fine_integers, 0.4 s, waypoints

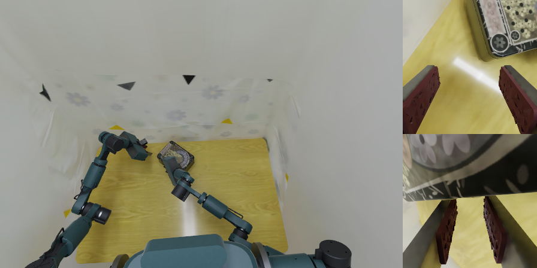R 477 123 58, 46 43 -77, -74 -29 -61, 19. L 566 217 116, 17 -42 -89, -85 -53 9, 44. Camera 63 -34 1166, 48 -3 -88, -8 -100 -1
47713,12294,5815,-20927,13049,-2283,1924,56599,21686,11608,24622,-13351,5133,4427

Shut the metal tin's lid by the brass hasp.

47713,12294,5615,-20990,13132,-2269,3078,56636,21596,11612,24607,-13414,5063,4434
